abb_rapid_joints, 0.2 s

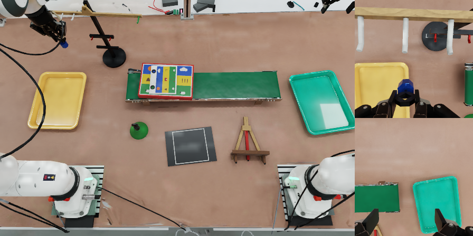R joints -5 7 3 -90 -1 94 1, 587 -542 409, -4 0 -100, -4 -100 0, 88. L joints 0 1 3 -111 0 113 6, 571 546 325, 2 1 -100, -5 -100 -1, 31. Camera -39 29 1042, 32 3 -95, -1 -100 -3
T_ROB_R: MoveAbsJ [-4.8,6.6,3.3,-89.8,-0.8,94.1,1.5], vmax, fine, tool0;
T_ROB_R: g_MoveTo 88.3;
T_ROB_L: MoveAbsJ [-0.3,1.4,2.7,-110.6,-0.5,112.8,5.5], vmax, fine, tool0;
T_ROB_L: g_MoveTo 31.2;

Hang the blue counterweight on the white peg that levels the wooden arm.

T_ROB_L: MoveAbsJ [-0.3,11.4,2.4,-92.3,-1.3,103.0,7.9], vmax, fine, tool0;
T_ROB_L: g_MoveTo 0.0;
